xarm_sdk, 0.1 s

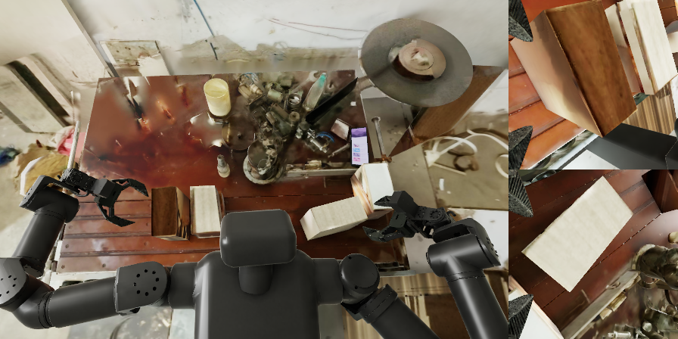R 197 -372 204, 31 45 -83, 83 -56 1, 89. L 250 377 163, -25 -62 -75, -92 38 -1, 95. Camera -10 -4 1156, 38 0 -93, -4 -100 -1
right.set_servo_cartesian([196.7, -372.1, 203.5, 179.5, -33.5, 56.3])
right.set_gripper_position(797)
left.set_servo_cartesian([250.5, 377.2, 163.5, -179.4, -41.7, -112.8])
left.set_gripper_position(850)

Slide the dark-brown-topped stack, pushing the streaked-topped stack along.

right.set_servo_cartesian([199.0, -362.3, 207.7, 180.1, -32.5, 61.1])
left.set_servo_cartesian([246.4, 374.4, 148.7, -179.9, -45.8, -108.4])
